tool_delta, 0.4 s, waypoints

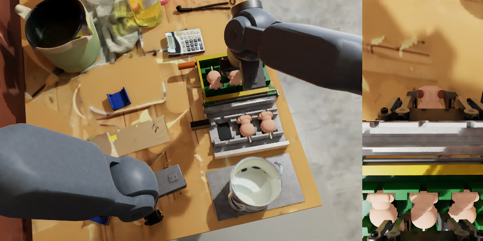R 83 835 449, -4 97 26, -99 0 -15, 36. L -125 848 93, -1 100 0, 38 0 -92, 35. Camera 868, -7 93 35, 100 7 0

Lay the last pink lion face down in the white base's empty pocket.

R500500503500500500515 L501499473500500500465
